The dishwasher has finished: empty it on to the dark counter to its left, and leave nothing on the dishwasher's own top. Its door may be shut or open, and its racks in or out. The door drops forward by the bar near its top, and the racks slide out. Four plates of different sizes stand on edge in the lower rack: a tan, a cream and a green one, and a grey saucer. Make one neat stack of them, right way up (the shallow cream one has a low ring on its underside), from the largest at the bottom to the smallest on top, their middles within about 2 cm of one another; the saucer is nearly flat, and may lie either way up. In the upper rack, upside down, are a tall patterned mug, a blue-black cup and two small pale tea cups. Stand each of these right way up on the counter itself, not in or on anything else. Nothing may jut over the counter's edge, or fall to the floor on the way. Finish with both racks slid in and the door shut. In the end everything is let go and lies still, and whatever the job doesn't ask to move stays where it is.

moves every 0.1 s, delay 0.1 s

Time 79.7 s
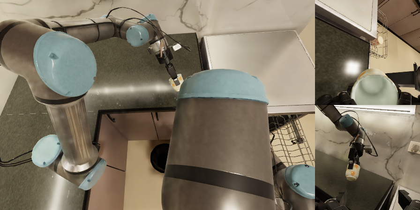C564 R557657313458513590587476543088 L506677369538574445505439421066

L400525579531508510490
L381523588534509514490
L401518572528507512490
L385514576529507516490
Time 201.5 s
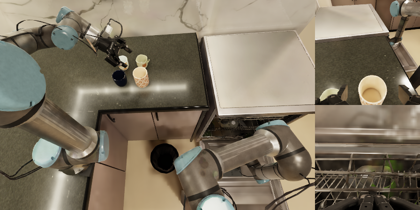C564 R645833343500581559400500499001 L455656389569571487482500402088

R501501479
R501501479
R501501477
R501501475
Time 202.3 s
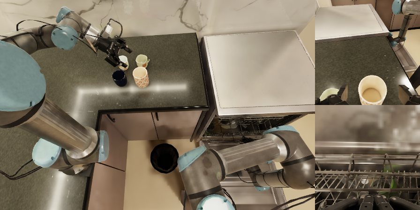C564 R645833334500581559400500499001 L455656389569571487482500402088

R501501473
R501501473
R501501473
R501501473
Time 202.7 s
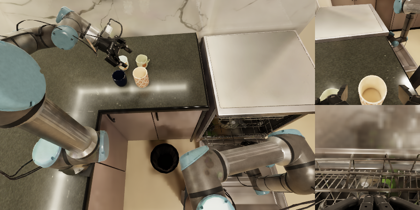C564 R645833327500581559400500499001 L455656389569571487482500402088

R501501473
R501501473
R500501473
R500501474
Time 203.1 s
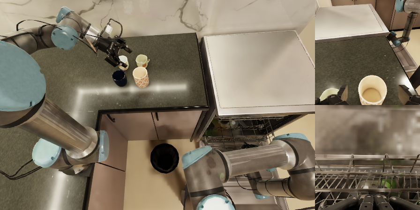C564 R645833321500581559400500499001 L455656389569571487482500402088

R500500480
R500500480
R500500479
R500500477
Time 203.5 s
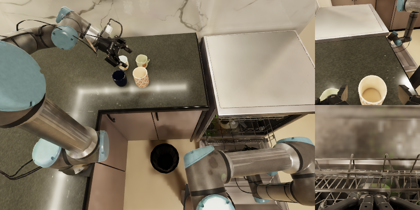C564 R645833316500581559400500499001 L455656389569571487482500402088

R501501475
R501501474
R501501474
R501501473
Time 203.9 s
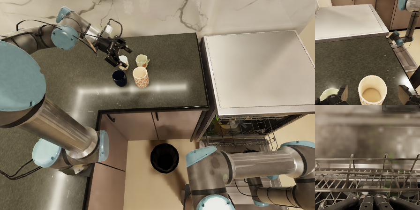C564 R645833311500581559400500499001 L455656389569571487482500402088

R501500473
R501500479
R500500480
R501500479
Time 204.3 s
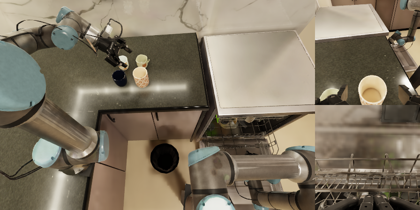C564 R645833305500581559400500499001 L455656389569571487482500402088

R501500478
R501501476
R501501475
R501501474
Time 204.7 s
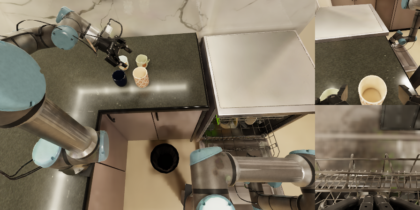C564 R645833301500581559400500499001 L455656389569571487482500402088

R501501473
R500500473
R500500479
R500500479
